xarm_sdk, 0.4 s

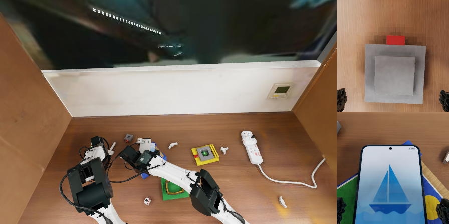R 382 204 110, 70 0 -71, 1 -100 1, 87. L 322 462 37, 2 34 -94, 100 -6 0, 87. Camera -49 68 882, 69 2 -72, 0 -100 -3
right.set_servo_cartesian([381.5, 203.5, 110.1, 178.9, -44.7, 1.4])
right.set_gripper_position(845)
left.set_servo_cartesian([322.0, 462.3, 36.9, -179.9, -20.2, 86.3])
left.set_gripper_position(846)

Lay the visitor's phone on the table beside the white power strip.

right.set_servo_cartesian([384.8, 202.5, 93.2, 179.2, -44.8, 1.5])
right.set_gripper_position(850)
left.set_servo_cartesian([321.0, 463.1, 21.6, -179.5, -20.0, 86.2])
left.set_gripper_position(847)
